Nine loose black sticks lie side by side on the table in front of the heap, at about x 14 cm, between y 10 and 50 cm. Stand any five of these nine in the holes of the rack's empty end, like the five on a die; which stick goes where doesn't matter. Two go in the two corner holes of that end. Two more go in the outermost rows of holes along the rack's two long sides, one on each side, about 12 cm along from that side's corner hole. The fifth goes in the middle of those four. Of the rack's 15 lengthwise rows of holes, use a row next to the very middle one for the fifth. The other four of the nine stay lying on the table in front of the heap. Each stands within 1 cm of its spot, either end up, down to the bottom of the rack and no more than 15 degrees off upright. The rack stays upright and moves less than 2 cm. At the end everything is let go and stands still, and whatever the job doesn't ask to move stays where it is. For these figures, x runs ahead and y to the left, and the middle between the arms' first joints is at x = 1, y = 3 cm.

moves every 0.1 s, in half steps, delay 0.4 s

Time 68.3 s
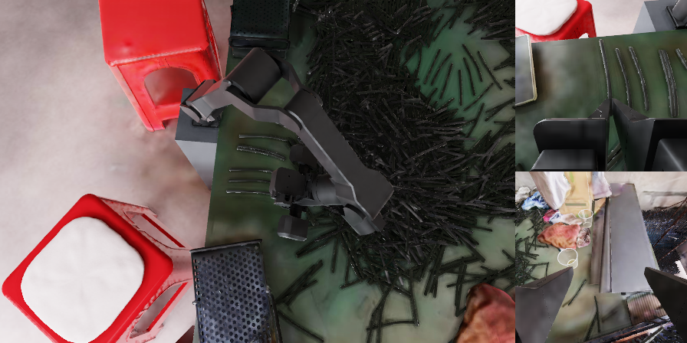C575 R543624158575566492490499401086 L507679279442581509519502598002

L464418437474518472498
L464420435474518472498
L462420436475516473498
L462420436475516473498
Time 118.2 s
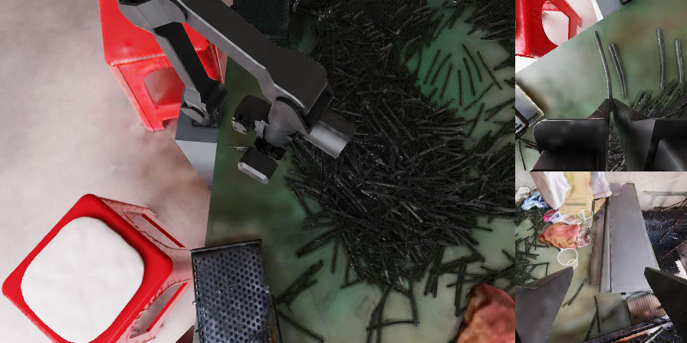C575 R543624158575566492490499401086 L505664300487599493552513584002

L475458463477520475499
L475458463479520474499
L476458462479520474499
L476456462477520475499
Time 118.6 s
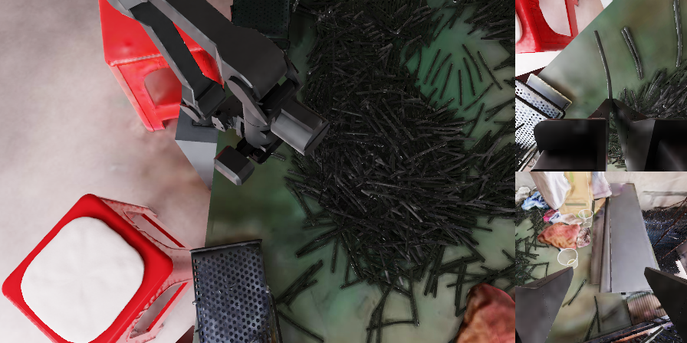C575 R543624158575566492490499401086 L501656292502597478566515573002

L476456462476520473499
L475456463477520475499
L475458463479520474499
L476456462479520474499
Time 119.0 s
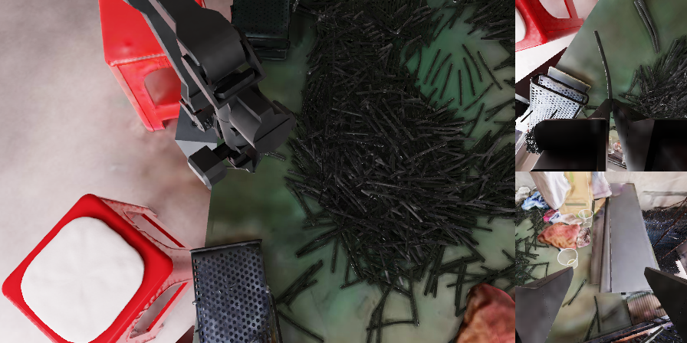C575 R543624158575566492490499401086 L496648284515591462579512560002

L476456462478520472499
L476456462476520473499
L475458463477520475499
L475458463477520475499
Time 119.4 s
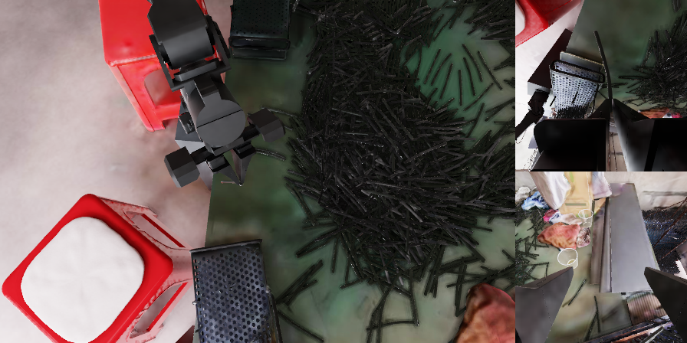C575 R543624158575566492490499401086 L491639277524581446588505547002

L475458463479520474499
L485474478487512484499
L495492493496504495499
hold
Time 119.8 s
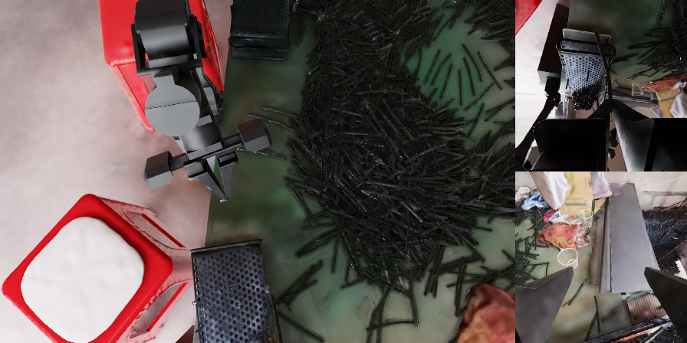C575 R543624158575566492490499401086 L487631269529566431594495534002

hold
hold
L492504486499502498499
L476516451500508494499
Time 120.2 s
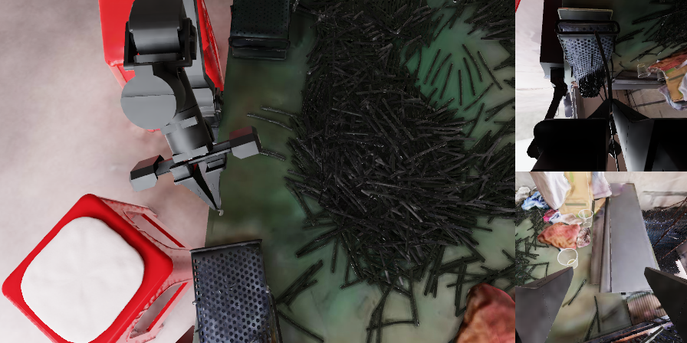C575 R543624158575566492490499401086 L484626265530557424595487528002

L452532416500514489499
L433546402499516487499
L427546417497516488499
L445536447498510490499
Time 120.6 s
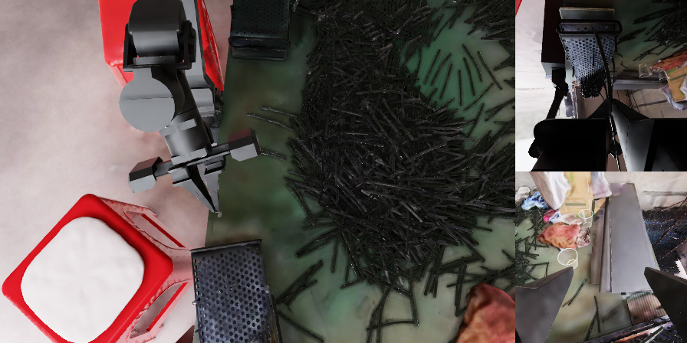C575 R543624158575566492490499401086 L483627263529557423596487526002

L476514477
L496502495
hold
hold
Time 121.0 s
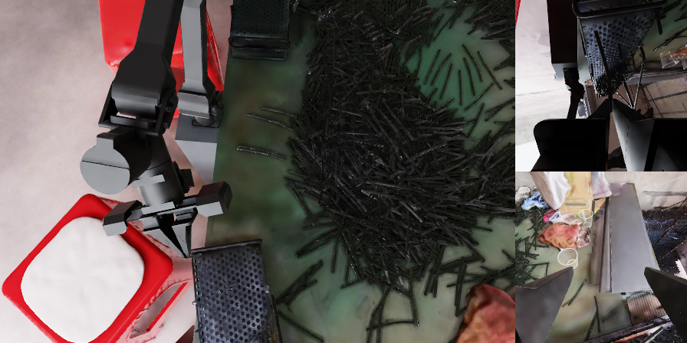C575 R543624158575566492490499401086 L470636246525554420596479516002

hold
L500504500
L498506501
L496510500498502501499
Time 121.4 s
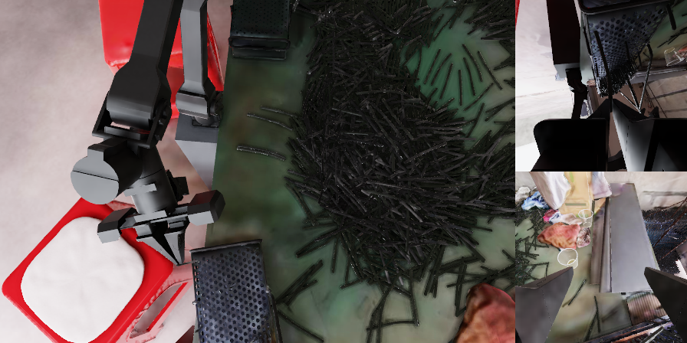C575 R543624158575566492490499401086 L469637245525554420596477515002

L497508499
L498510501
L498506501
L498506501
L500508500
L500510500
